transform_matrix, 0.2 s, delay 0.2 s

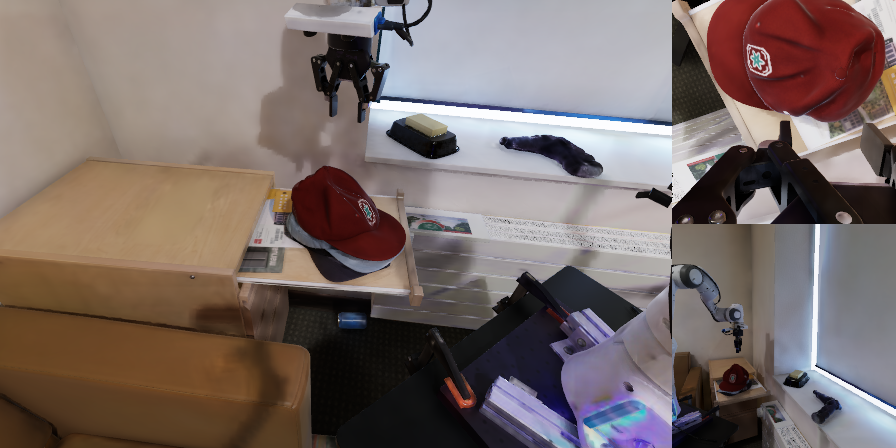R 557 48 260, -3 -3 -100, 87 48 -4, 56. Camera 65 408 489, 63 -45 -63, -54 -84 6
matrix: -0.485 0.874 -0.030 0.557 0.875 0.484 -0.027 0.048 -0.009 -0.040 -0.999 0.260; gripper: 0.056

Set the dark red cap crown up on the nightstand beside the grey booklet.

matrix: -0.474 0.881 -0.002 0.570 0.881 0.474 -0.002 0.084 0.000 -0.003 -1.000 0.262
